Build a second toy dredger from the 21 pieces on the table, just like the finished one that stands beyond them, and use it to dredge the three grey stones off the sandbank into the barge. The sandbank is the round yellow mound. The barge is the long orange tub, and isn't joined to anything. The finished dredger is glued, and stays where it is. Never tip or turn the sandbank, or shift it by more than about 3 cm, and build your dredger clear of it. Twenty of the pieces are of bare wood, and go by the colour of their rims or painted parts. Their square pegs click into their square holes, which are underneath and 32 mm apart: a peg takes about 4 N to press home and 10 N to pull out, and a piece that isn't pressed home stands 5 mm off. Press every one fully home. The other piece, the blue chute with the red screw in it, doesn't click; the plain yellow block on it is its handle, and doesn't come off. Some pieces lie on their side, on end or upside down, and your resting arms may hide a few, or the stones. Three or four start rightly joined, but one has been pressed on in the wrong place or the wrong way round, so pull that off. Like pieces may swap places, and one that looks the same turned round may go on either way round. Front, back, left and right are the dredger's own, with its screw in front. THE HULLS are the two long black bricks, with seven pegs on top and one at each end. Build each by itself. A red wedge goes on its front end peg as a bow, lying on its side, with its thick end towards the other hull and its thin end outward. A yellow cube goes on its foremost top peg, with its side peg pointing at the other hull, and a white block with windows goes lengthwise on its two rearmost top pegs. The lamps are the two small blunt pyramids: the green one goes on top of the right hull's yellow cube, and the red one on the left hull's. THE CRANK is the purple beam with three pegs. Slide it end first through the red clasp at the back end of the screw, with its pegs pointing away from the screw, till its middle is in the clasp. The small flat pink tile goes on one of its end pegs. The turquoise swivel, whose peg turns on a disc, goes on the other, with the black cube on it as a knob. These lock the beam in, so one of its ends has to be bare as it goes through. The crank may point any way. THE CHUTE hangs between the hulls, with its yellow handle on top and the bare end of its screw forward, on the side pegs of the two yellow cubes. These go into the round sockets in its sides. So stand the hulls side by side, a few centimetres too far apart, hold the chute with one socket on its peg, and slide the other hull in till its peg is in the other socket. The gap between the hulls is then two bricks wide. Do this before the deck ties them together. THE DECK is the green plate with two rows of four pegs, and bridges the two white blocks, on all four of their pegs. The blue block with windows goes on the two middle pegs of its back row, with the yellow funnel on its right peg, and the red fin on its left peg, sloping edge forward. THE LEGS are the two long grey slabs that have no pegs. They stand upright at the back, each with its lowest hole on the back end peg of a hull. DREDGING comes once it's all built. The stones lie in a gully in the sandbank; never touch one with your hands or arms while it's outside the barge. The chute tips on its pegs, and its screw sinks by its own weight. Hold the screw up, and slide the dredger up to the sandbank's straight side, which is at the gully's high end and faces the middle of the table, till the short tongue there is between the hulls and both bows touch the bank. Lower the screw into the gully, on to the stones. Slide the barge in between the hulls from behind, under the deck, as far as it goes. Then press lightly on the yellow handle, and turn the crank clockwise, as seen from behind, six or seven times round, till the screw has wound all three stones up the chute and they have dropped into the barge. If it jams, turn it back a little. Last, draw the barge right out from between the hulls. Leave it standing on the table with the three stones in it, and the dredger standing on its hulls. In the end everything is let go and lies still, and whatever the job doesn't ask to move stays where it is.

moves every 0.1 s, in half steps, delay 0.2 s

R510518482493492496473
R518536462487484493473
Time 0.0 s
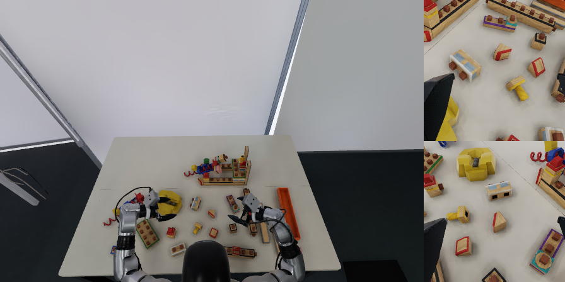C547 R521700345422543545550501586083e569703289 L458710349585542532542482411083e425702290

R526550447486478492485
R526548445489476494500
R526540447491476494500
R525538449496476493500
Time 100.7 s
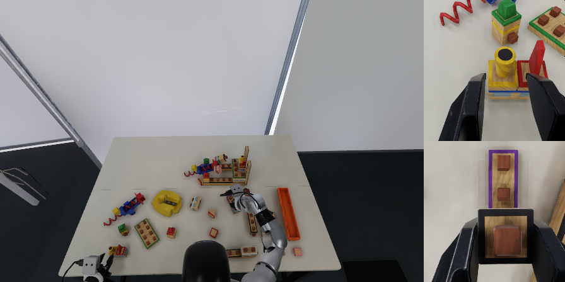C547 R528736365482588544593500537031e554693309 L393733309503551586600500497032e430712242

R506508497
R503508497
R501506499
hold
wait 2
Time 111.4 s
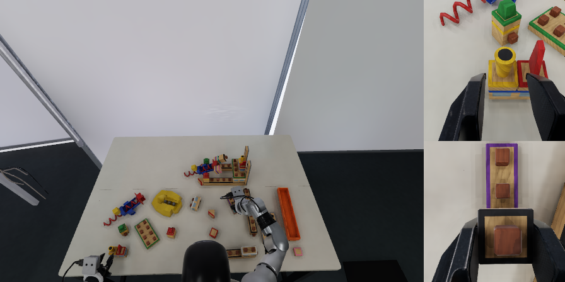C547 R528739365482587546593499537031e556695308 L393733309503551586600500497032e430712242

R501522484491498497490
R501522484491498497490
R503522483491498497490
R503522483491500497490
R503522483491500497490
R503522483490500499490
R503522483491498497490
R503522483491498497490
R503522483491498497490
R503522483490500499490
R503522483491500497490
R503522483491500497490
R500510489494498500490
R500498494497498500490
R499494493
R501488493
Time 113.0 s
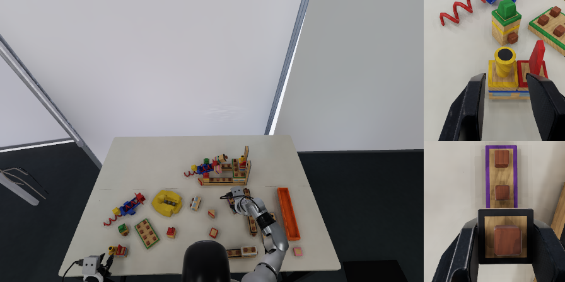C547 R528739365483587547593499536031e556695308 L393733309503551586600500497032e430712242

R503490503
R504490513
R506496514
R504504507
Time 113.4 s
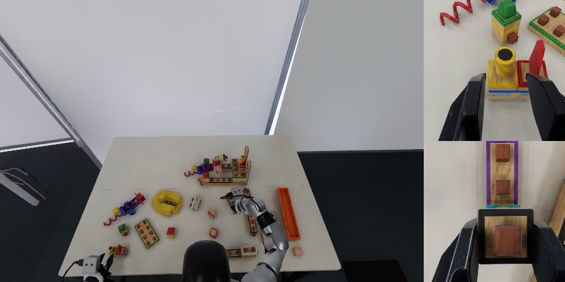C547 R529739364483588545593499537031e556695308 L393733309503551586600500497032e430712242

R500506503
R499508501
R500508500
R500508500
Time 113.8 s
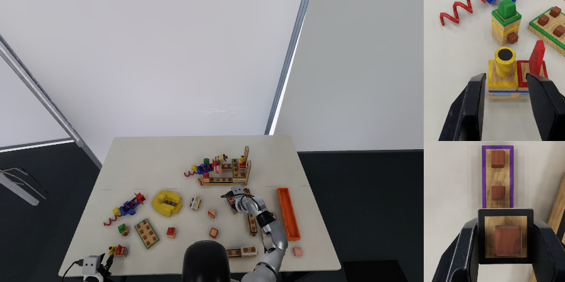C547 R529739366483588545593499537031e555694309 L393733309503551586600500497032e430712242

R501512496497500500490
R503518491496500499490
R504520490493500499490
R506524486491500497490
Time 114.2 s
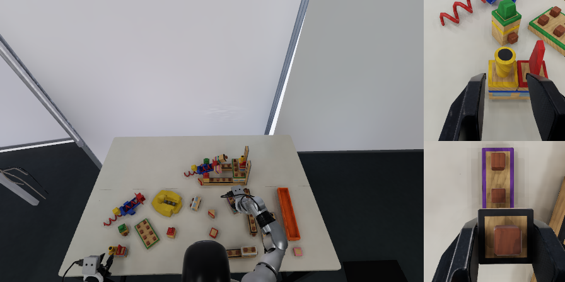C547 R529739366482587546593500537031e555695308 L393733309503551586600500497032e430712242

R507524484490500496490
R504522484493500496490
R504522484493500496490
R504522484491500497490
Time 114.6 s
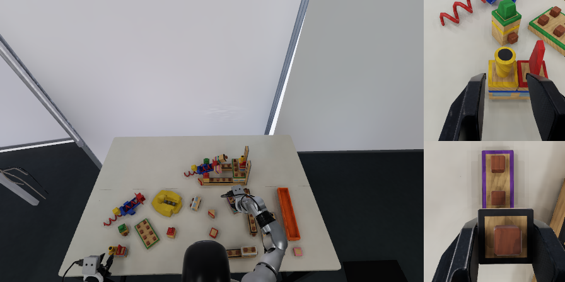C547 R529739367482587546593500537031e555695309 L393733309503551586600500497032e430712242

R506524483491500497490
R506524483491500497490
R503522483491498497490
R504524482491500497490
R506524483491500497490
R504522482491500497490
R506524483490500499490
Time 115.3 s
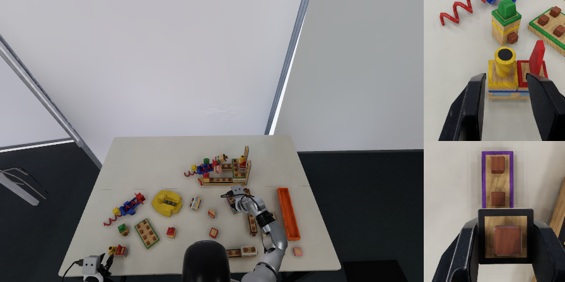C547 R529739367482587547593499537031e555695309 L393733309503551586600500497032e430712242

R506524483490500499490
R506524483491500497490
R506522483491500497490
R506522483491500497490
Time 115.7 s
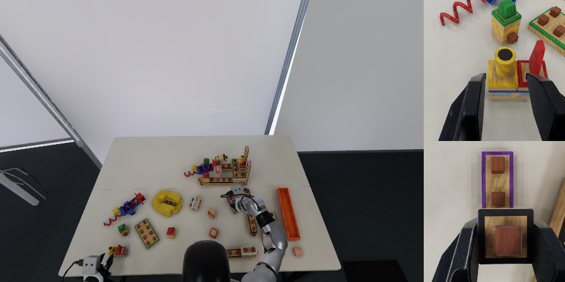C547 R529739367482586547593499537031e555695309 L393733309503551586600500497032e430712242

R501510487493500499490
R501498493496500499490
R501494493
R501490493
R500484497
R500480500
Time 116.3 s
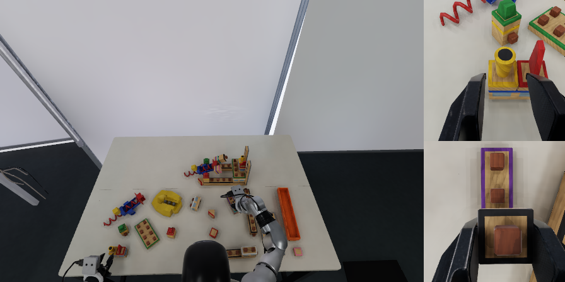C547 R529739366484588545593498537031e555694309 L393733309503551586600500497032e430712242

R500478503
R499478501
R499482501
R499486501
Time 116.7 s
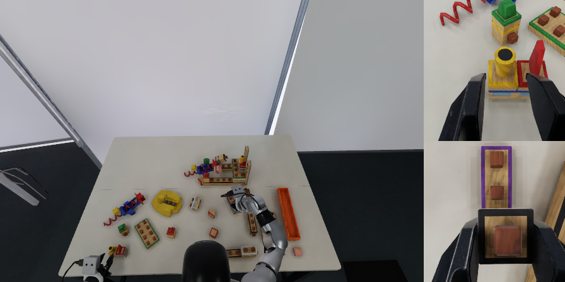C547 R529737366484588544593499537031e555693309 L393733309503551586600500497032e430712242

R499490501
R497490503
R497490503
R497490503
R497494503
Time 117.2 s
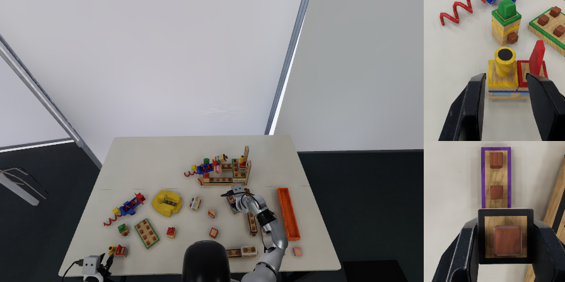C547 R529737365484588544593499537031e555693309 L393733309503551586600500497032e430712242

R499496501
hold
hold
hold
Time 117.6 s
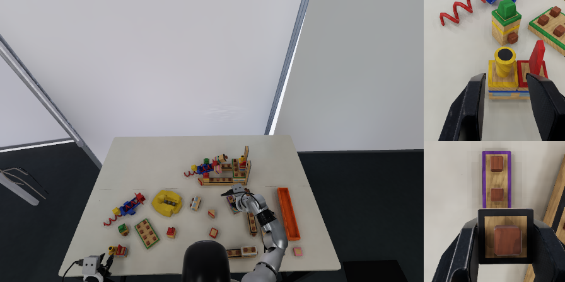C547 R529736366483588545593499537031e555693309 L393733309503551586600500497032e430712242

R499498490500500506490
R498498484500502508490
R494498480501500510490
R491498486500500508490
R497502489501498501490
R503510491500498497490
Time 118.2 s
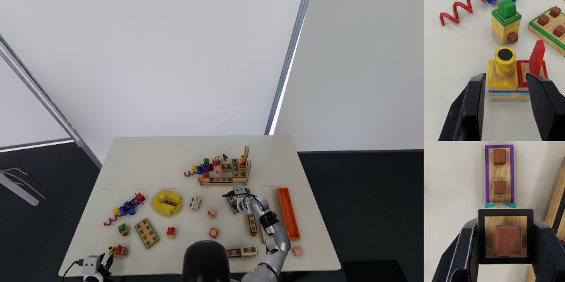C547 R529735363480587545593503536031e557694307 L393733309503551586600500497032e430712242

R507516490499498493490
R506514494499500493490
R506512494500500494490
R503512494
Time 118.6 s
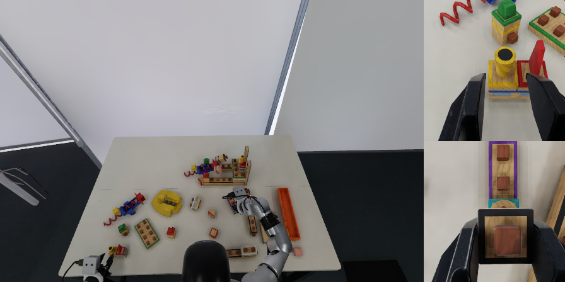C547 R529735362480587545593502537031e558694306 L393733309503551586600500497032e430712242

R500510494
R503506497
R503506497
R501504499
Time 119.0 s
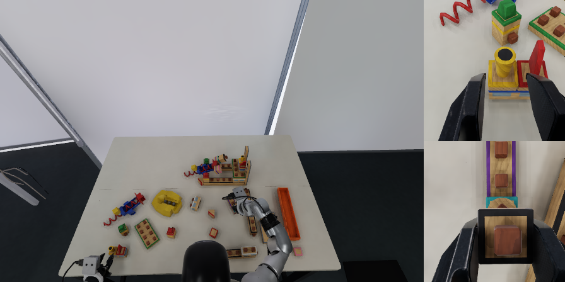C547 R530736362481587545593501537031e559695306 L393733309503551586600500497032e430712242

R501504499
R501504499
hold
hold
hold
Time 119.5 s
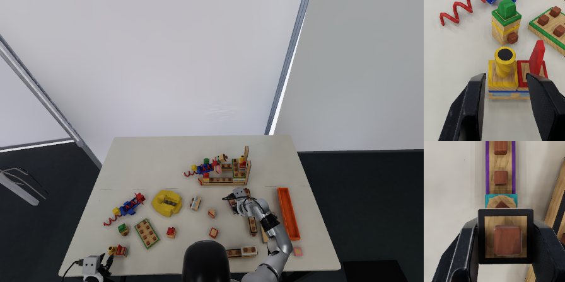C547 R530737362482587545593500537031e559695306 L393733309503551586600500497032e430712242

R499500501500490500490
R497500503500480500490
R499498504501470499490
R500498506501466499490
R501500507503462497490
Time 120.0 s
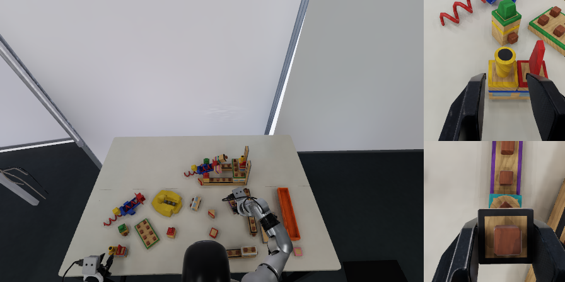C547 R529737361479587544591501542031e559694306 L393733309503551586600500497032e430712242

R499500507503460497490
R501500507501460496490
R501500507500460497490
R501500507501460499490
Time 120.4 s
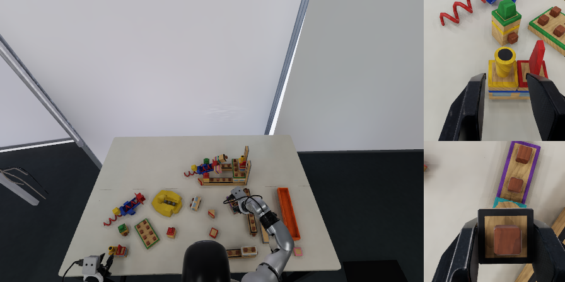C547 R528737362468587538577501563031e559690307 L393733309503551586600500497032e430712242

R503500508503458497490
R501498507503458497490
R500498508503460497490
R501504507501470499490
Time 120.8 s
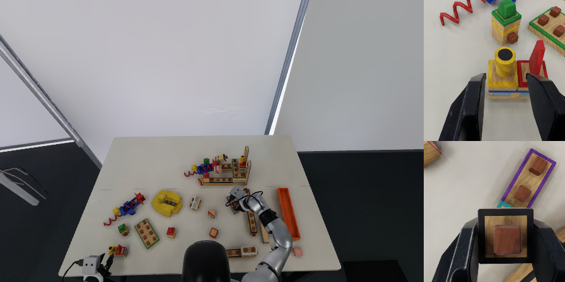C547 R527737363459587528559501581031e558688308 L393733309503551586600500497032e430712242

R503508506501478499490
R504508507501488499490
R504508507
R504508504
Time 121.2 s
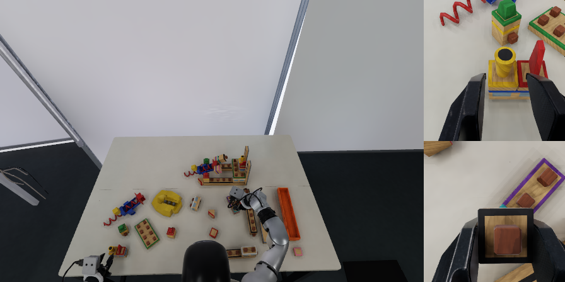C547 R526738364454586521544501590031e555689310 L393733309503551586600500497032e430712242

R504508501
R503510500
R501510501
R503512500
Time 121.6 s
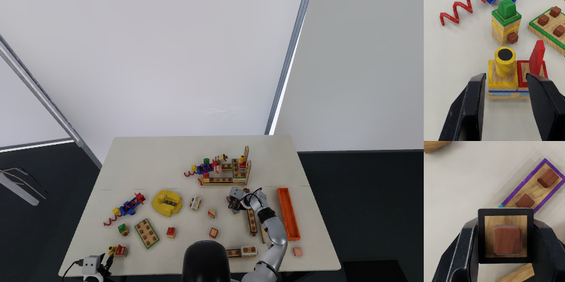C547 R526739364454586520542501591031e555689310 L393733309503551586600500497032e430712242

R507516496497502497490
R508520491496504496490
R510522490493504496490
R510522490493504496490
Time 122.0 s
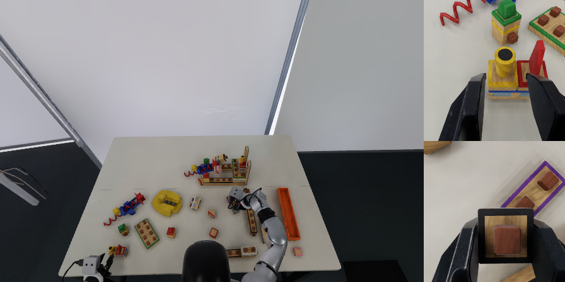C547 R526739365453586521541500591031e554690310 L393733309503551586600500497032e430712242

R510520490493504496490
R507520490493504496490
R507520490493504496490
R508520491493504496490
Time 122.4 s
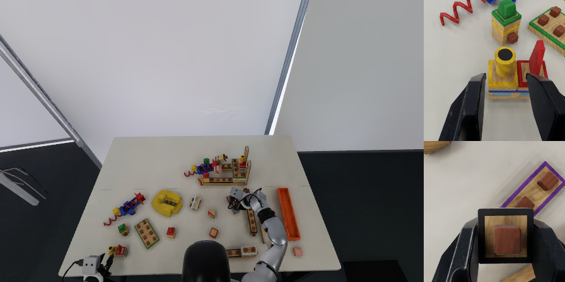C547 R526739365453586521541500591031e555690310 L393733309503551586600500497032e430712242

R508520491493504496490
R508520491493504496490
R507520490493502496490
R507520490493502496490
R507520490493502496490
R510520490493502496490
R510520490493502496490
R510520490493504496490
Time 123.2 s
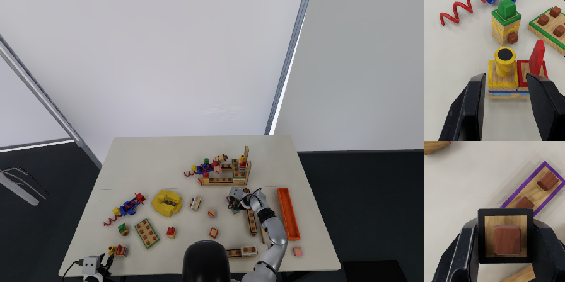C547 R526739365453586521541500591031e554690310 L393733309503551586600500497032e430712242

R507508496497504497490
R503496500499502499490
R504492499
R506488500
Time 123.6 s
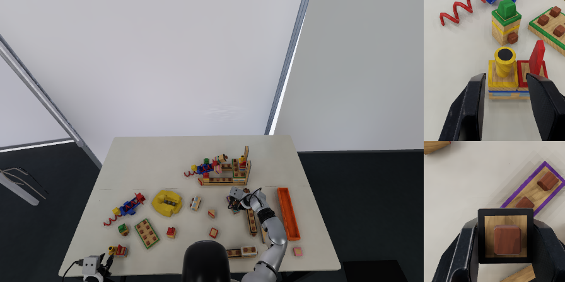C547 R526739365454586521541500591031e554690310 L393733309503551586600500497032e430712242

R497488503
R490490507
R494498506
R497504506
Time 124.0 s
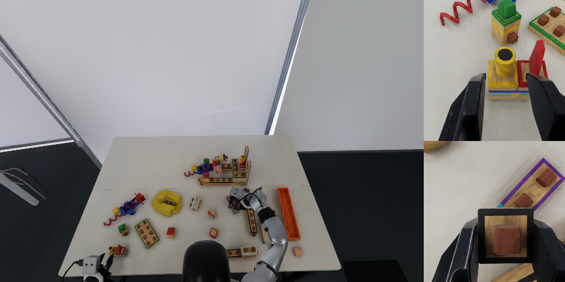C547 R526738364455587521542501591031e555689310 L393733309503551586600500497032e430712242

R501506504
R500508503
R501510501
R503510503
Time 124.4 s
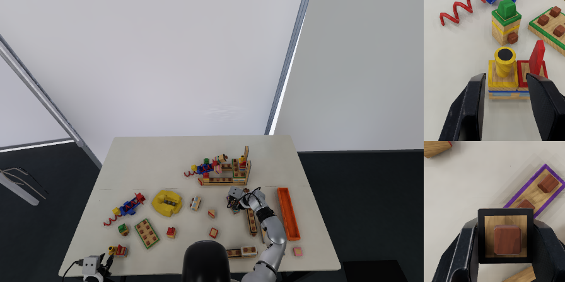C547 R525739365454587520542501591031e554689311 L393733309503551586600500497032e430712242

R504512499
R507516493497502497490
R508520491494502497490
R510522490493504496490
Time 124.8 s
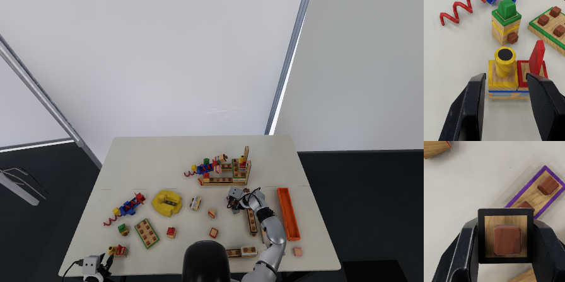C547 R525739365454586521541500591031e553690311 L393733309503551586600500497032e430712242

R510522490493504496490
R508522489493504496490
R508522491493504496490
R508520491493504496490
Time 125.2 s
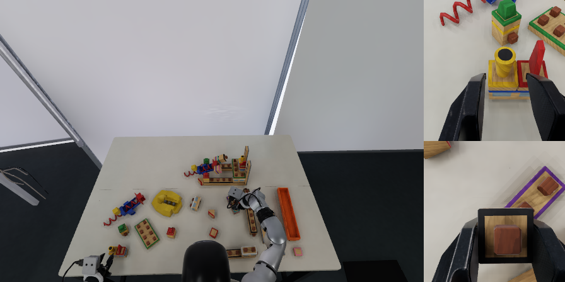C547 R525739365453586521541500591031e554690310 L393733309503551586600500497032e430712242

R510520490493504496490
R508520489493502496490
R508520489493502496490
R510522490493504496490
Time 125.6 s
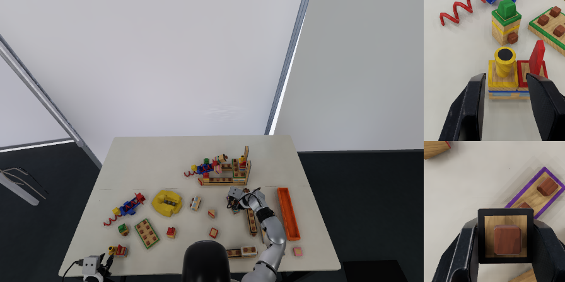C547 R525739365453586521541500591031e554690311 L393733309503551586600500497032e430712242

R510522490493504496490
R510520490493504496490
R508520489493502496490
R508522489493502496490
R510522490493504496490
R507508496496504499490
R504496499499502499490
R504492499
R504488499
R511488497
R520490494
R514494494
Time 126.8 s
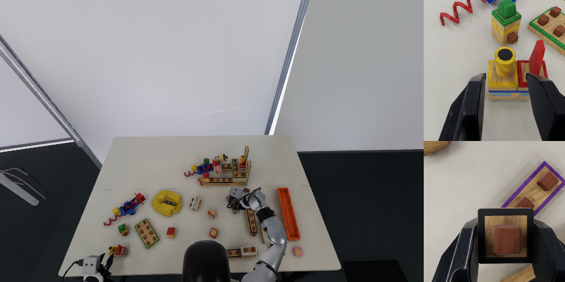C547 R526739365455587521542500591031e554689310 L393733309503551586600500497032e430712242

R504502496
R499506499
R501508501
R500508503
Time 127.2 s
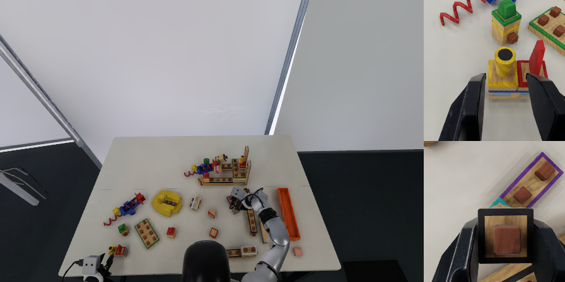C547 R528738364455587521542500591031e556689309 L393733309503551586600500497032e430712242

R500510503
R501510501
R504512499497502500490
R506516494496502499490
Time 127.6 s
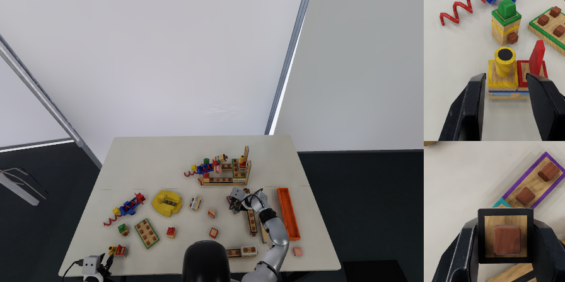C547 R528739364455587521541500591031e556689309 L393733309503551586600500497032e430712242

R506520491494504497490
R507522490493504496490
R507522490493504496490
R507520490491504497490
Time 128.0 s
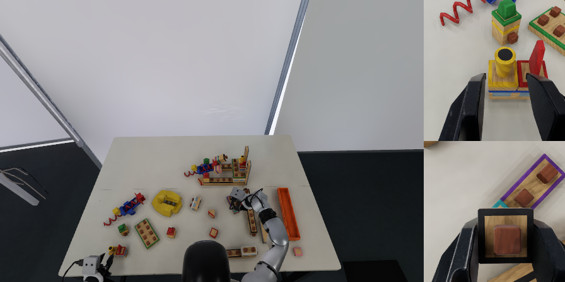C547 R528739364454586521541499591031e556690309 L393733309503551586600500497032e430712242

R506520489493502499490
R507520490493502499490
R506520489494502497490
R507520490493504496490
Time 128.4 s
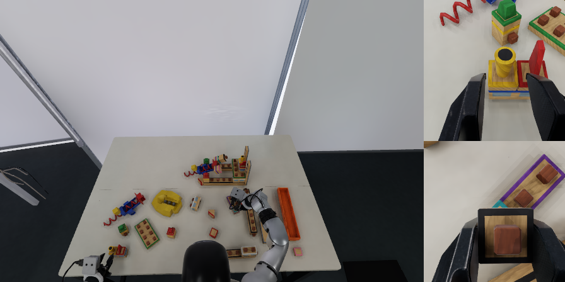C547 R528739364454586521541499591031e555690309 L393733309503551586600500497032e430712242

R507520490493504496490
R507520490491504497490
R506520489491504497490
R506520489493504499490
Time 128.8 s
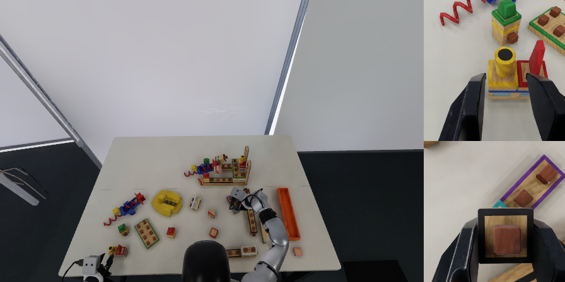C547 R528739364454586521541499591031e556690309 L393733309503551586600500497032e430712242

R507520490494502497490
R507520490493502496490
R507520490493504496490
R506520489491504497490
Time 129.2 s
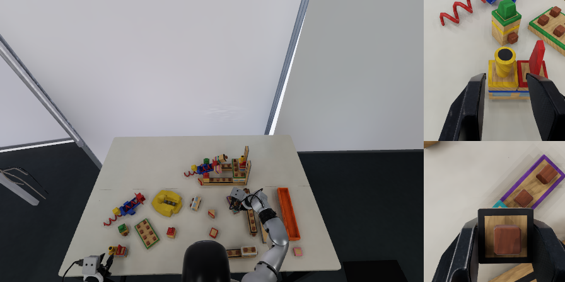C547 R528739364454586521541499591031e556690309 L393733309503551586600500497032e430712242

R506520489493502499490
R507520490494504497490
R503508494496502499490
R503496500497502500490
R504492499
R504488499
R499488507
R496490516
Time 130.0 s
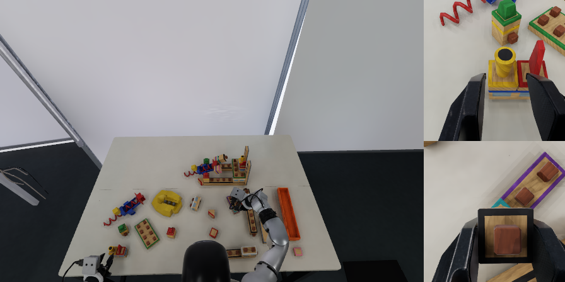C547 R528739364454586521542500591031e556689309 L393733309503551586600500497032e430712242

R497498514
R504504510
R506506506
R503508503
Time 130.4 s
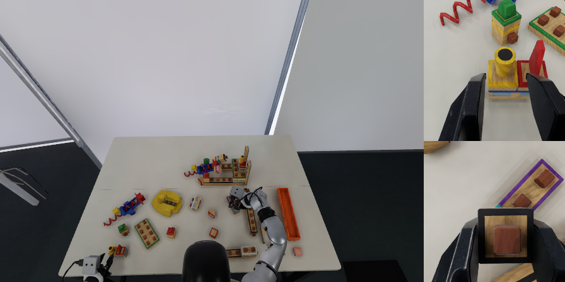C547 R527738365454586520542501591031e554689310 L393733309503551586600500497032e430712242

R503510503
R503510503
R506512500497502497490
R507518493496502496490
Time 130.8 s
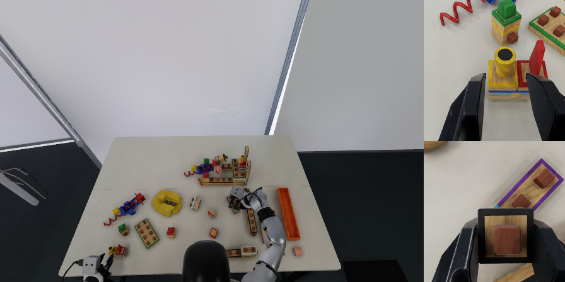C547 R527739365453586520541501591031e553690311 L393733309503551586600500497032e430712242

R508520491494504494490
R510522490494504494490
R510522490493504496490
R508522489493502496490
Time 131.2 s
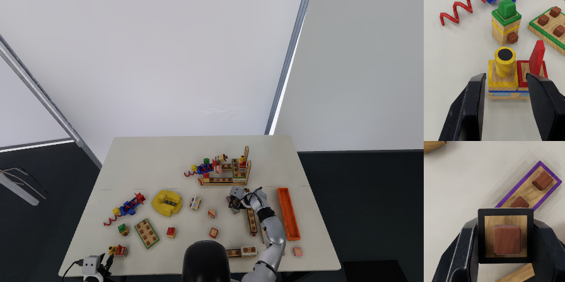C547 R527739366453586521541500591031e553690311 L393733309503551586600500497032e430712242

R510522490493502496490
R510522490493502496490
R510522490493504496490
R510522490494504494490
R508522489494504494490
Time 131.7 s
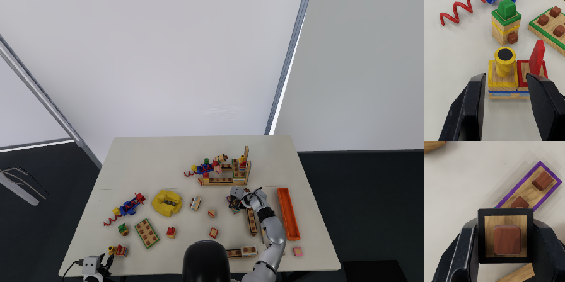C547 R527739366453586521541500591031e553690311 L393733309503551586600500497032e430712242

R510520490493502496490
R510520490493502496490
R510522490493504496490
R508522489493504496490
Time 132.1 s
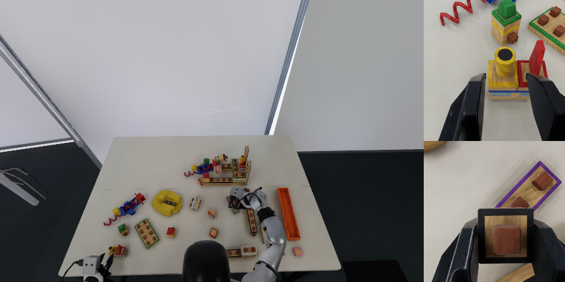C547 R527739366453586521541500591031e553690311 L393733309503551586600500497032e430712242

R510520490493504496490
R510520490493502496490
R506508494497502497490
R503496500499502499490
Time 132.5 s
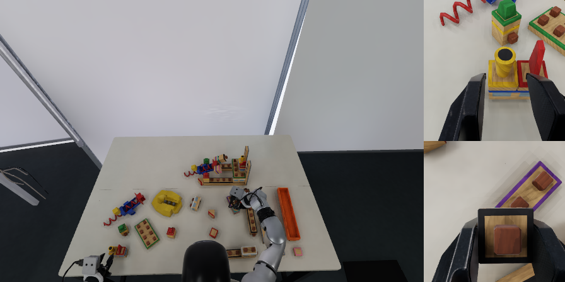C547 R527739366453586521541500591031e553690311 L393733309503551586600500497032e430712242

R504492499
R506488500
R500488492
R493490485
R491494486
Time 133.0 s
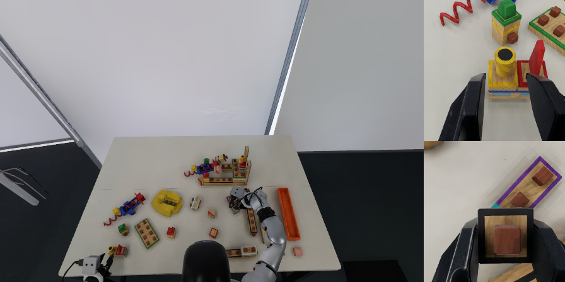C547 R527739365455587520542501591031e554689310 L393733309503551586600500497032e430712242

R490502493
R496504501
R500506503
R499506504
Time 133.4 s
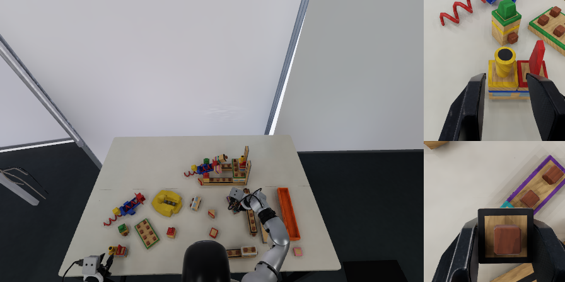C547 R527738363455587520541500591031e556688309 L393733309503551586600500497032e430712242

R499506504
R500508503
R501512499
R503516494496502499490
